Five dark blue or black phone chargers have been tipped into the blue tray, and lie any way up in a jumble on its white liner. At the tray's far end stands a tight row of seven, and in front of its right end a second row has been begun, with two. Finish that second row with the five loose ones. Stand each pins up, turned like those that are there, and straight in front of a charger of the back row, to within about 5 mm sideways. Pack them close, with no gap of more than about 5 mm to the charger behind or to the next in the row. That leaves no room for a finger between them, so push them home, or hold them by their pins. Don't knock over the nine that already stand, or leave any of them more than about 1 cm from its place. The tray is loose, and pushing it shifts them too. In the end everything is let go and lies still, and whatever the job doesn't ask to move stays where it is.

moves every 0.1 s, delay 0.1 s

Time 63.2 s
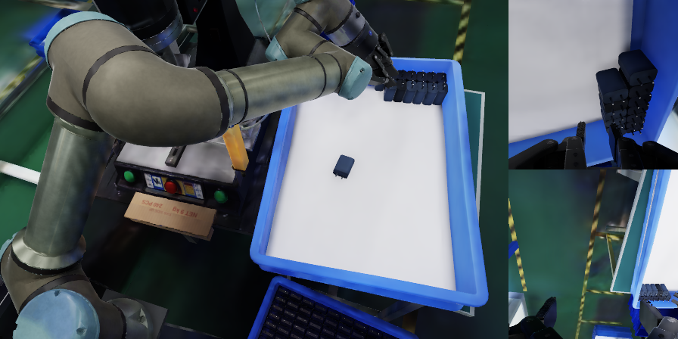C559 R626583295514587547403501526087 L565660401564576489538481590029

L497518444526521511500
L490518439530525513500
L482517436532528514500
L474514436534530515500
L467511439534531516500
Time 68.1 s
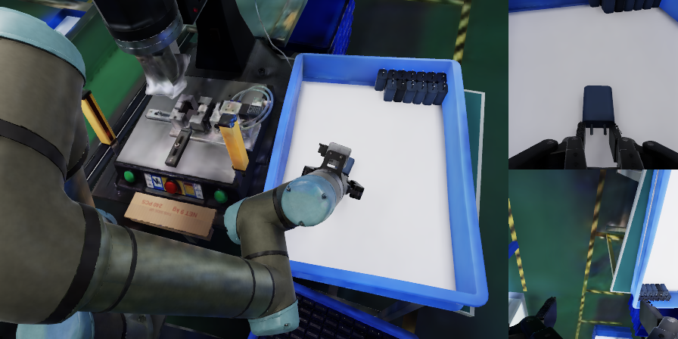C559 R626583295514587547403501526087 L526678347529579554588500453029

L502502501
hold
hold
hold
hold
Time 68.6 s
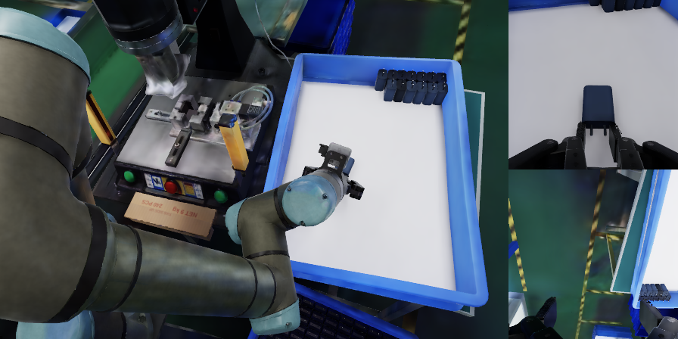C559 R626583295514587547403501526087 L527679347529579554588500453029

L500500500500499500472
L500500500500499500472
L500500500500500500474
L501499499500501500482
L500484499500500500482
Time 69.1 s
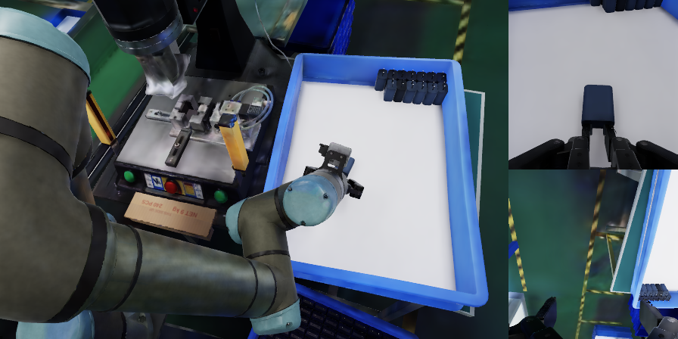C559 R626583295514587547403501526087 L527679347529579554588500453019

L499468500500499500482
L503467504495495497490
L505479507490491494490
L505489511487487492490
L505488511487487491490
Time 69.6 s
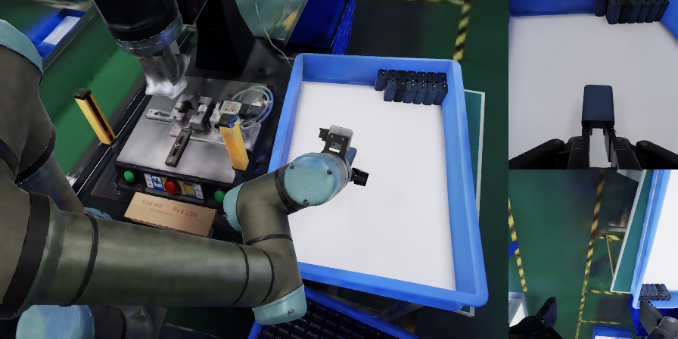C559 R626583295514587547403501526087 L528670348528582550591493460019

L505488511487487491490
L505488510486487491490
L505488510487487492490
L506488511487487492490
L506488511487487492490
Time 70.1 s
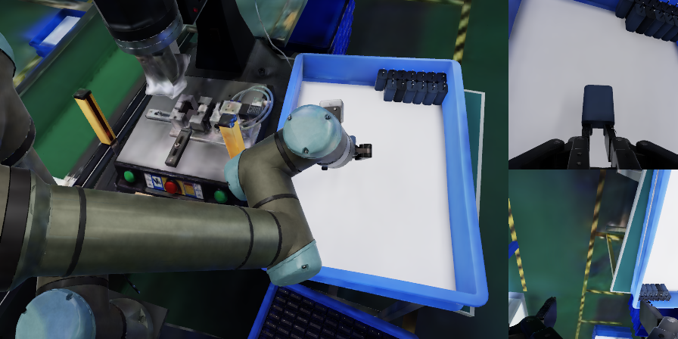C559 R626583295514587547403501526087 L530665353530587538595474483019

L506488511486487491490
L505489510487487491490
L505490511487487492490
L505490511487487492490
L505489511486487492490
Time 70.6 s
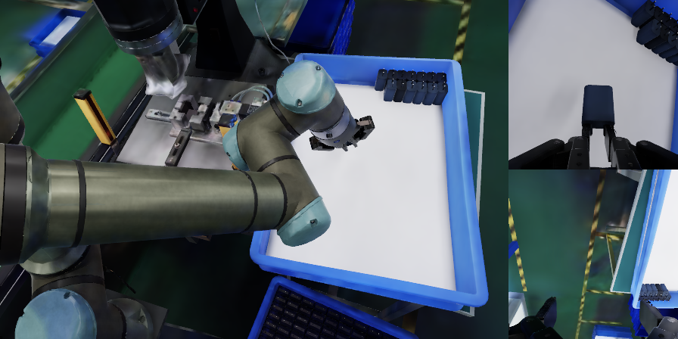C559 R626583295514587547403501526087 L533659358536590526591461510019

L505489510487487492490
L506489510487487492490
L504494507492492495490
L501498503496497498490
hold
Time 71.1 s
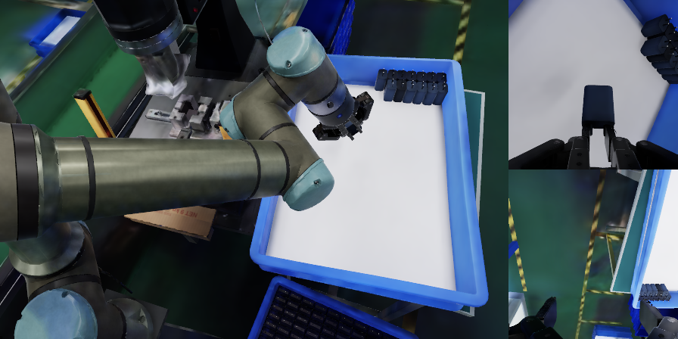C559 R626583295514587547403501526087 L535655362542589516583455533019

hold
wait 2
L503500503498498499490
L512501510494494496490
L524503520487488493490
L535506532480483490490
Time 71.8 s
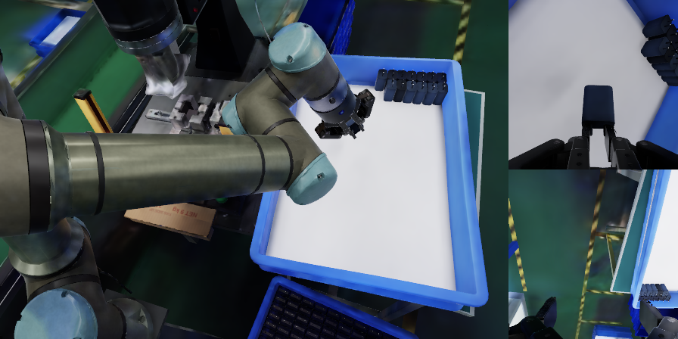C559 R626583295514587547403501526087 L538655364544589514580454539019

L541508542474478489490
L541510551471475488490
L537511557468474488490
L530513561467475487490
L522513561468477488490
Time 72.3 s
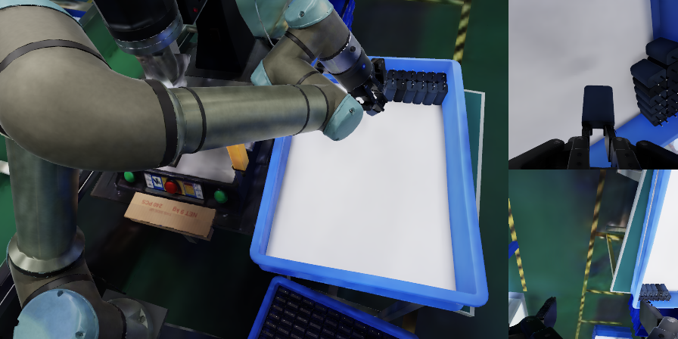C559 R626583295514587547403501526087 L556659385558581495550469580019

L514513557470480490490
L507511549474483492490
L501510538479487494490
L499507524487492496490
L499503511494497498490
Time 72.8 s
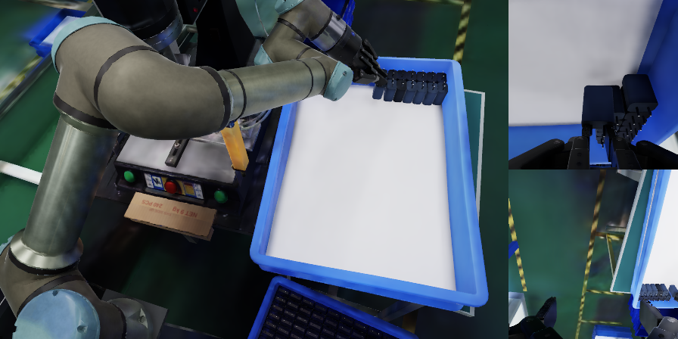C559 R626583295514587547403501526087 L561664408572567482523501597019

L500501502
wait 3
L501503501
L502505501
L503506502
L503504502
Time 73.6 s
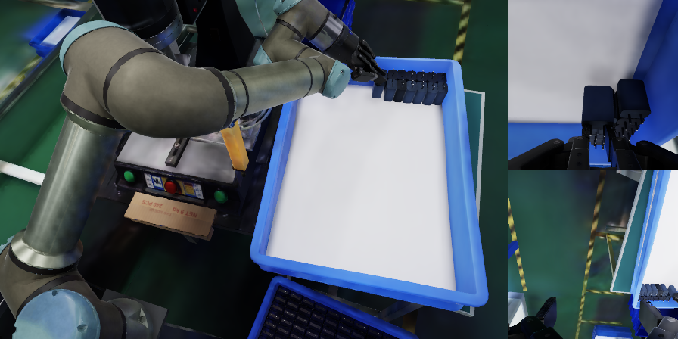C559 R626583295514587547403501526087 L561665410573565481521505598019

L503504502
L503504501
L503504501
L503503500
L503502500
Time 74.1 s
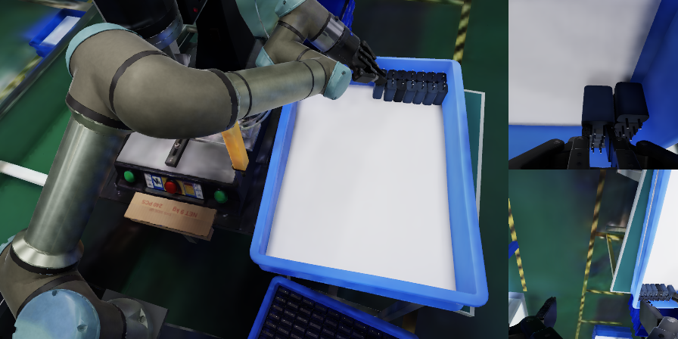C559 R626583295514587547403501526087 L562667411573565481521505598019

L503502500
L502503501
L502503500500501501490
L502503500
L502502500
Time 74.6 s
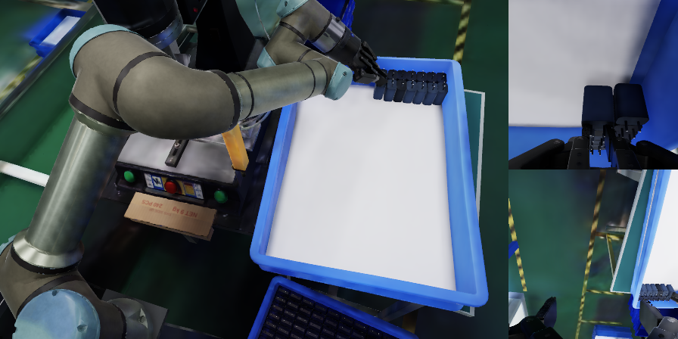C559 R626583295514587547403501526087 L563668411573566481521505598019

L502502500
L502502500
L502503500
L502503500
L502503500
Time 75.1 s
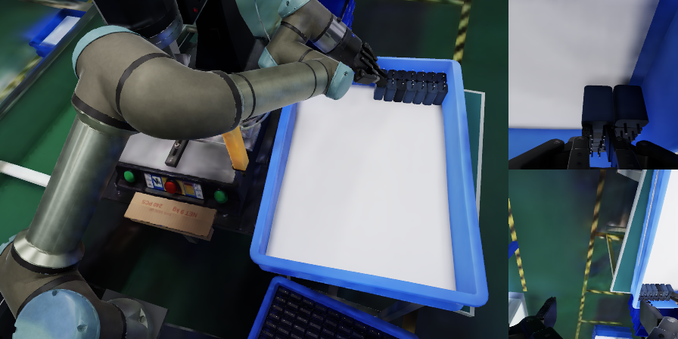C559 R626583295514587547403501526087 L563669412573566481522505598019

L502502500
L502502499
L501500499
hold
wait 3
L501500500500500500514
